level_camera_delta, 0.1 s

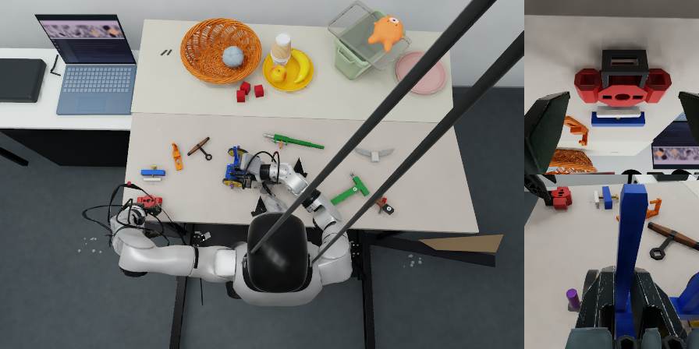R -87 970 327, -93 35 13, 14 0 99, 10. L -358 1009 224, 0 87 50, -100 0 1, 81. Camera 1046, 1 95 31, 100 -1 0

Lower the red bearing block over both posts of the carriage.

R500500500500500500490 L501502502501500500501
